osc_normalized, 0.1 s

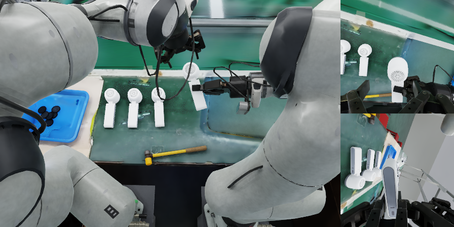R 369 -73 209, 3 99 -15, -36 15 92, 22. L 413 -27 303, 11 -23 -97, 22 -94 25, 86. Camera -99 -5 907, 47 3 -88, 2 -100 -2

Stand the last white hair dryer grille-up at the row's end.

[0.002, 0.003, -0.001, 0.002, 0.001, -0.006, 1.00, 0.003, 0.003, 0.004, 0.000, 0.000, 0.000, -0.95]
